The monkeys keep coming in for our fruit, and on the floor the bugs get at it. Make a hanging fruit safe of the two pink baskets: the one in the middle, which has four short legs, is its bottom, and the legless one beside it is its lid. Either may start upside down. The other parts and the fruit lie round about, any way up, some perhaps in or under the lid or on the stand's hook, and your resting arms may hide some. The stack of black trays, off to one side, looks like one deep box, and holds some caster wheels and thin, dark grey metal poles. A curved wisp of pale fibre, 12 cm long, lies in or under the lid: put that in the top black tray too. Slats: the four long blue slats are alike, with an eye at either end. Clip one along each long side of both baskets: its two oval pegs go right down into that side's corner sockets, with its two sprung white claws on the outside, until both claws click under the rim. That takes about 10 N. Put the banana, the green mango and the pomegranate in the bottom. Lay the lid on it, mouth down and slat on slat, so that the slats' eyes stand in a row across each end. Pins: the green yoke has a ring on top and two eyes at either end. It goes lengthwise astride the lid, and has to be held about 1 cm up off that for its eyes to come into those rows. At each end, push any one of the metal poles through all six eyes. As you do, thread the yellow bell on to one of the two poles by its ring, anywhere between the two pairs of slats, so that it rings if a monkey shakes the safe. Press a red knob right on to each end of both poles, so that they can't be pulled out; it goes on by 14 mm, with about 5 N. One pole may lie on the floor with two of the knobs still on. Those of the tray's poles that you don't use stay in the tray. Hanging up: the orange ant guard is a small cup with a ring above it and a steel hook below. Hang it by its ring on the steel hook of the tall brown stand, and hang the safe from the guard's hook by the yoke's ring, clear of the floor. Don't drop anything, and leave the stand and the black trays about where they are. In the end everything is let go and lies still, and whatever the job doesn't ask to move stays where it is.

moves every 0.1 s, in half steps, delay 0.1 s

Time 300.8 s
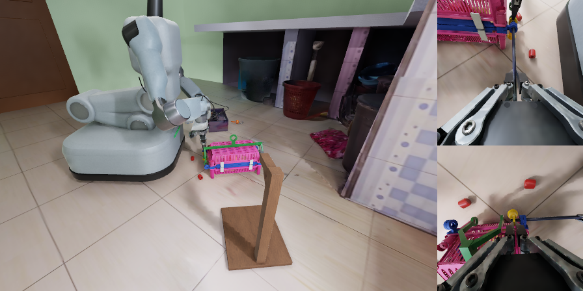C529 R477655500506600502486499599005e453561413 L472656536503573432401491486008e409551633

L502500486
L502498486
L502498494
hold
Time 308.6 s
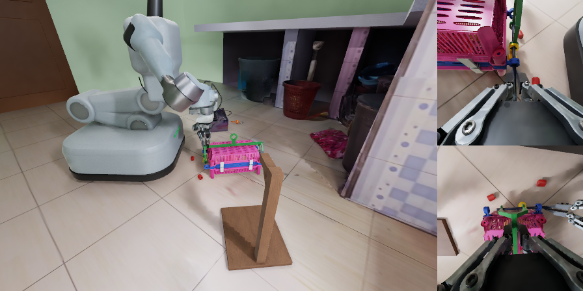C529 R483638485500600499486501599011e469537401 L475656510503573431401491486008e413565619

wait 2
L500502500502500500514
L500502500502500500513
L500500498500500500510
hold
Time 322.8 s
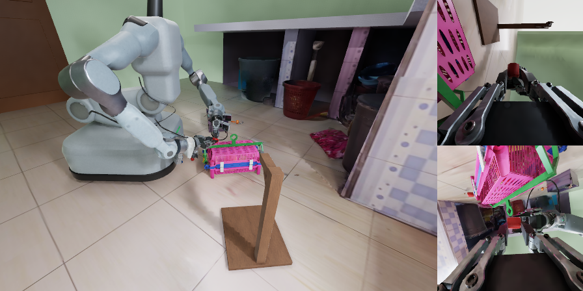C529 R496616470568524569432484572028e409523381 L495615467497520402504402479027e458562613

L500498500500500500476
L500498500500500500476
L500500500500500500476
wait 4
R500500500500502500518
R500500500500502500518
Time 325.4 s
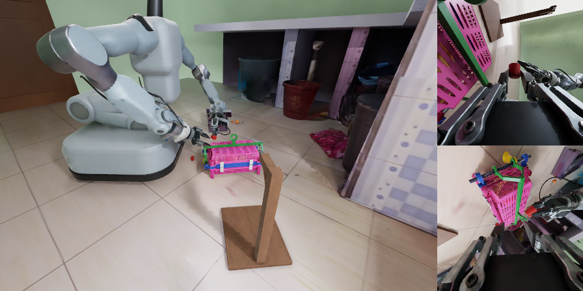C529 R488617465563559550487444582044e407504377 L492618481489525404489404476024e463553622

R502482542516526542500 L486514540504512488490
R506480542516526540500 L486512540504512486490
R498486544516528542500 L486520544504512486490
R494488544516528540500 L484520548504512486490
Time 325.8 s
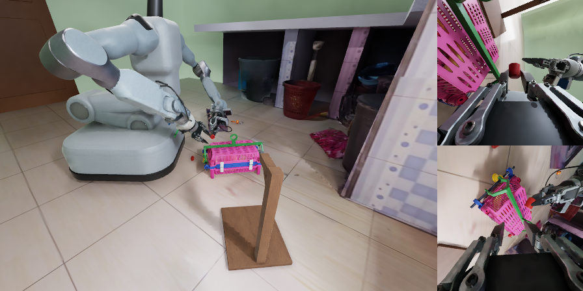C529 R486617472548576544530439573044e405510378 L489622490483530406477406474024e464548626

R484492548516528540500 L484524550504512486490
R476498548514528542500 L484526552504512484490e508474516
R466502554514530542500 L484530552504514484490e508476514
R460506554514532540500 L482530552506516484490
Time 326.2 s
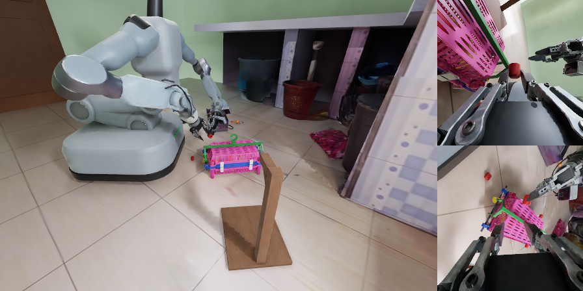C529 R480618480530585543563448557044e400525384 L485626500478534409464410476024e464544629

R448510558514530540500 L484532548506514484490
R442516558512530542500 L484532546504512484490
R442526556512530542500 L482536542502512484490
R444534550510530540500 L482538542504512486490
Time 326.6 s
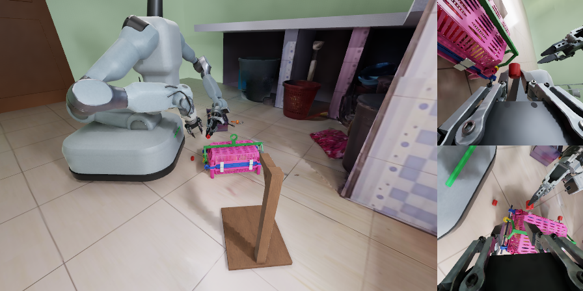C529 R468621491513588547587468536044e397540393 L481632510473539412450416478024e465541630

R454556538506528534500 L482540538504512488490
R462572534506524530500 L484540534504512488490
R472596522504522524500 L484542532504512488490
R480612512500520520500 L484540528502514488490
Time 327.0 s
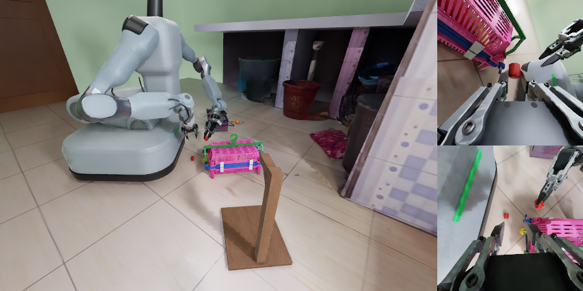C529 R459633500501586550598488518044e393551402 L477640517469544416441422481024e465541631

R484620508498516516500 L484542530502512488490
R488620508498514514500 L484542530504512488490e492510496
R492594510498510510500 L482544528506512486490
R496566514498504504500 L488544520504512484490
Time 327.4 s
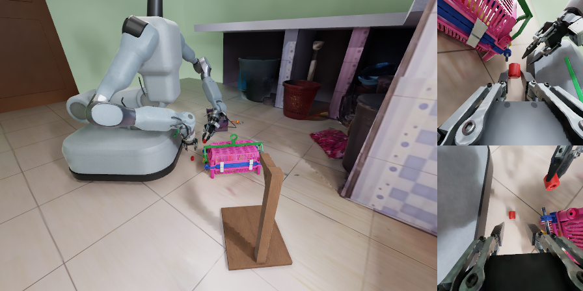C529 R455655502497586550600500508044e392559412 L474649523465549420432428486024e465542629

R502538514 L492540516504510486490
R502522512 L492536514504508490490
R506510506 L494520508502504494490
R506502502 L496508502
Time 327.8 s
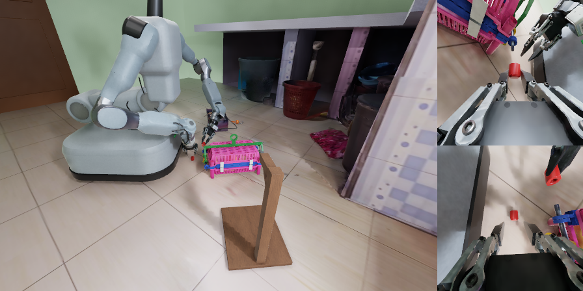C529 R455663505496587550600501507044e393562416 L472656526465554424424435489024e465544628

R506500500
R506500500
R506500500
R506500500
R504500500
hold
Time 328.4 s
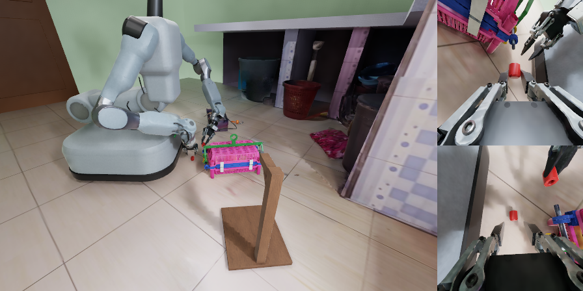C529 R455663505496587550600501507044e393563416 L472657527465555424424436489024e465544628

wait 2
R500522512
R500542524500502500500
R494542526
R492536518
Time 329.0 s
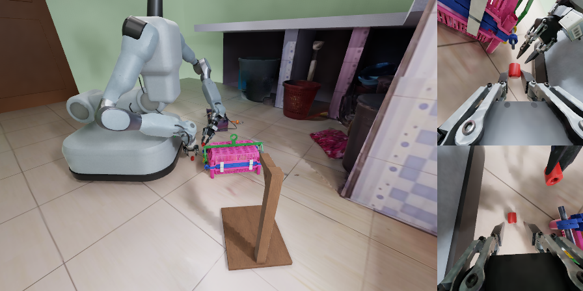C529 R456667507497587550600500506044e393565419 L472657527465555424424436489024e465544628

R496530514
R496528514
R498520512
R498512508
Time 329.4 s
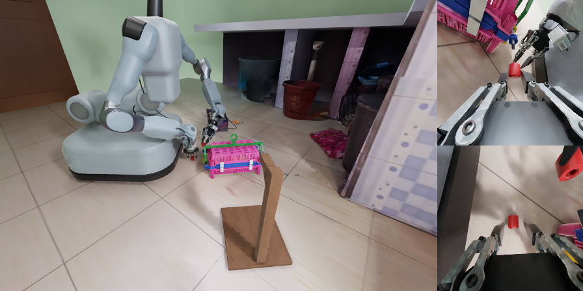C529 R455674511497587550600500506044e394567423 L472657527465555424424436489024e465544628

R498506504500500500460
R498502502500500500460
R498500500502500500468
R498500500502500500478
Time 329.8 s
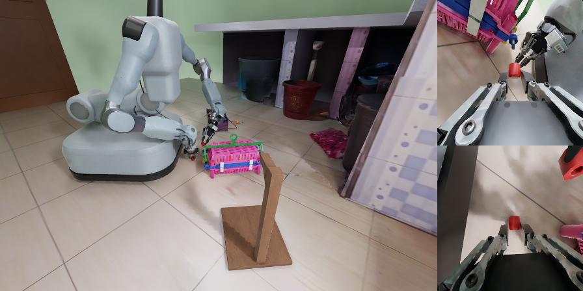C529 R455675512497587550600500506024e395568424 L472657527465555424424436489024e465544628

R496500500500500502477
R496500500500500502477
hold
hold
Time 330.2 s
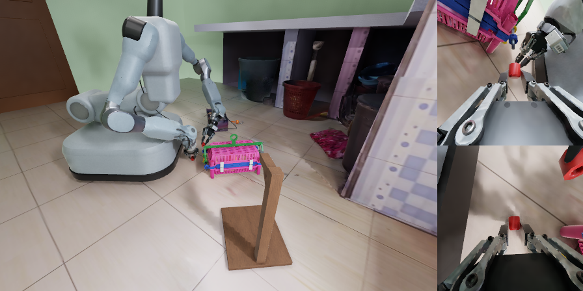C529 R455675512497586550600500506024e395568424 L472657527465555424424436489024e465544628

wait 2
R502476472
R506452444
R517450400500498498490
R521458378
R527472360498496498490
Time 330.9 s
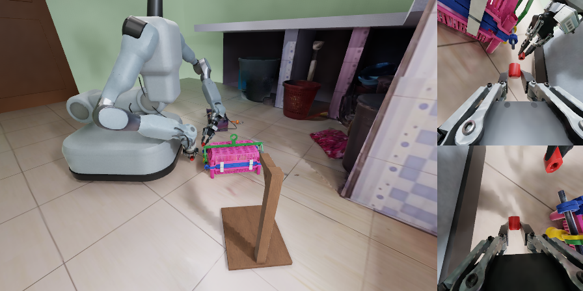C529 R457667497496586551600501506024e394561414 L472657527465555424424436489024e465544628

R527476362
R535480364500496498490
R537486366498496498490
R551488378498496500490 L502500488502496500490
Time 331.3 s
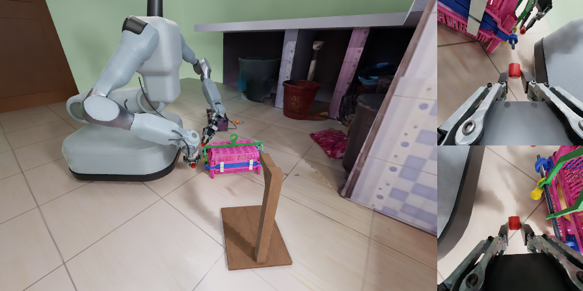C529 R462662474495585552600500509024e396551402 L472657527465555424424436489024e465544628

R563486389498494500490 L504502478504494498490
R577486411498494500490 L502498468
R577488429 L506496464500496498490
R568490461498498500490 L508496464
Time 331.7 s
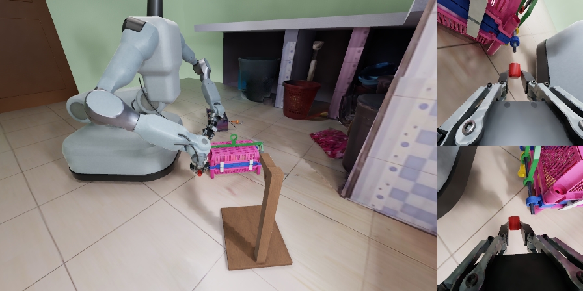C529 R475659451492586551599501514024e405548396 L473657523468557424424437485024e465545628

R552494484498496500490 L504496466
R526498516 L504498474
R506500530 L504498482
R492502528 L504498492
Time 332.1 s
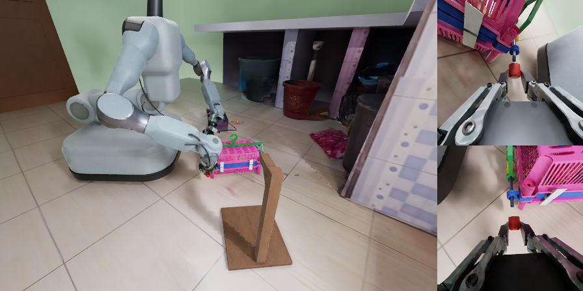C529 R484658449492586550599501515024e412551396 L473657517469557424423437485024e465546626

R496500522 L504498496
R496500510e504496496 L504498498
R498500506e506494494 L504498498
L504498498
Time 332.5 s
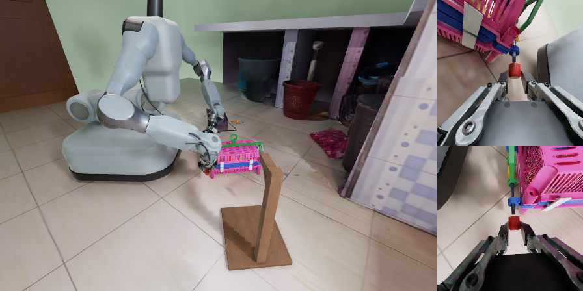C529 R483658452492586550599501515024e412552397 L473657517469557424424437485024e465546626

hold
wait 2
R498498504 L502500494
R496496510 L502498490
R496498514 L504500488
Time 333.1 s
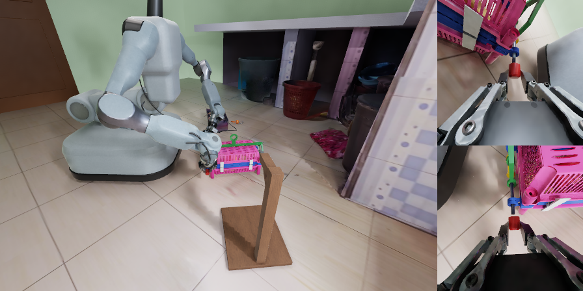C529 R483658453492586550599501515024e412551396 L473657516469557424424437485024e466547625

R496500512 L504500490
R496502512 L504500490
R496500514 L504500490
R496500518 L504500488
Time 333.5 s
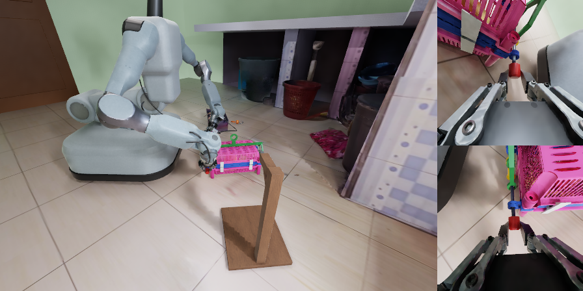C529 R483658454492586550599501515024e412551397 L473657514469557424424437485024e466547624

R496500516 L504500486
R494500518 L504498486
R494498522 L504498484
R494500516 L502498490
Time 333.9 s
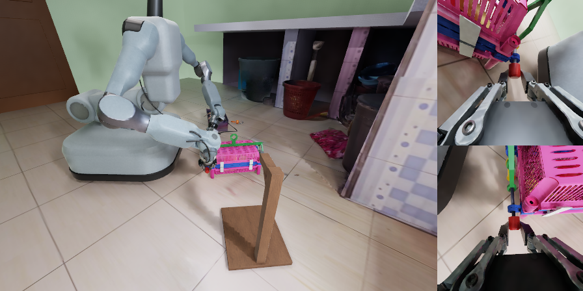C529 R483658457492587549599501515024e412552397 L474657512469557424424437484024e467548623

R496500508 L502498494
R496500508 L502498496
R496500508 L502498496
R496500508 L502498496
R496500508 L502498496
R496500508 L502498496
R496498508 L502498496
R498498506 L502498496
R498498506 L502498496
R498498506 L502498496
R498498506 L500498496
R498498506 L500498496
R498498504 L500498500
R500498500 L500498502
R500498500502500500515 L500498502500500500514
R498500500502500500515 L500498500500500500514
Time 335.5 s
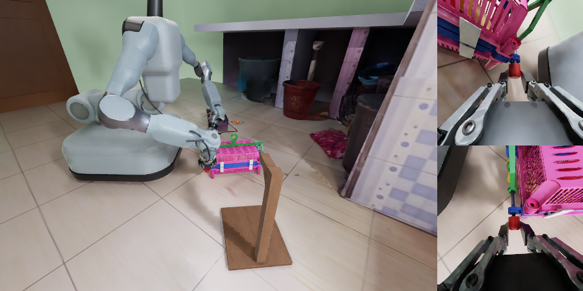C529 R483658457492586550599501515024e411552398 L474657511469557424424437484024e467548623

R500500498500500500513 L500498500500500500512
R502502492 L498502504
R502502492 L498502506
R502502490 L498502506
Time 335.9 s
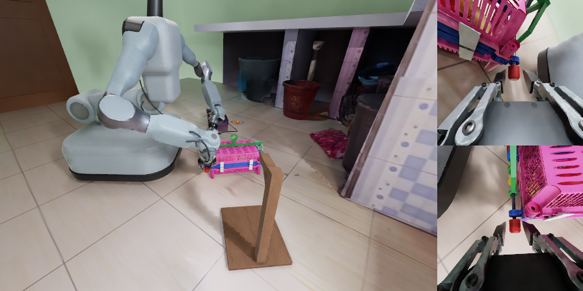C529 R482657459492586551599500516038e411552398 L474656511469557424424437485037e467548623

R504502490 L498502504
R506476474 L508484528
R508450460 L518466554
R514446458498504498500 L539462582504494500524
R514452470 L545462592506490500524
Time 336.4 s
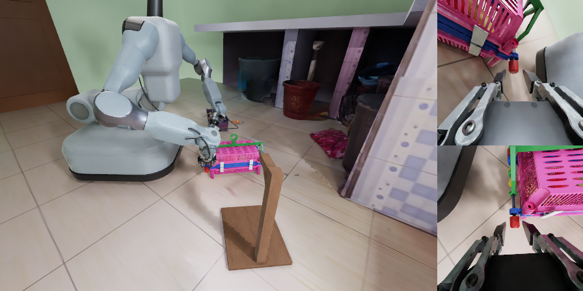C529 R483651455492585551599500515038e411549395 L477652518469557424424437483040e466543628

R512462484500508498516 L555466610512484500517
R518466492502512496516 L561470618514478500505e454448556
R514472496504512496511 L561472624516476500500e446448552
R516472494502512496500 L557474624518474502500
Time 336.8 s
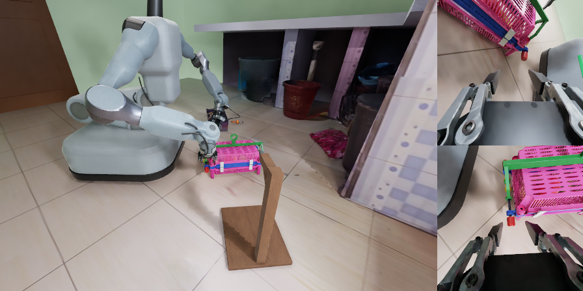C529 R485643454496584554600499509052e408544392 L489646541479564426427439468061e459532639

R516472494502512496500e486476486 L555476624520470502500
R516470498502512494500e486476488 L557480628524468500500
R516472496502514494500 L551484630526466500500
R516470500504514494500 L551484628526464500500
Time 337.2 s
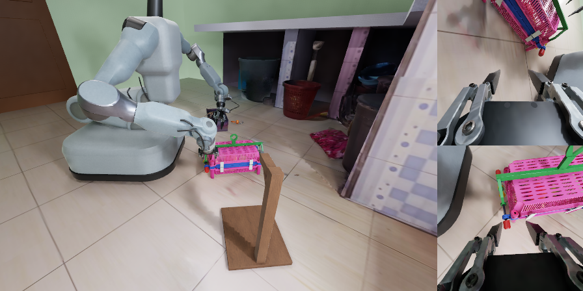C529 R488637456504582557600495500053e405540390 L500642568494575434438446443061e449520647

R518472498504516494500 L549486630528464500500
R518472500506516494500 L551488632528466500500
R518472500506516494500 L549490630526466498500e464474512
R520472502506518494500 L549494634526464498500e468480508
